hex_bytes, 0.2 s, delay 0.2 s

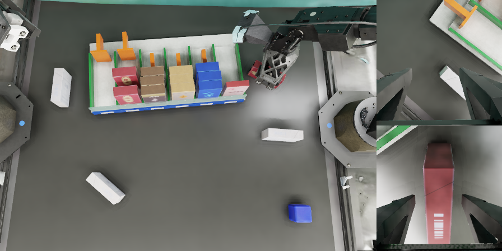R 237 635 284, 1 100 -2, 46 1 89, 43. L -298 461 302, 32 90 31, 68 1 -73, 42. Camera 677, 4 98 21, 100 -4 0

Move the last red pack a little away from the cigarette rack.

7FC7FA8017FE7FB80FD6F8008008008008008003EE
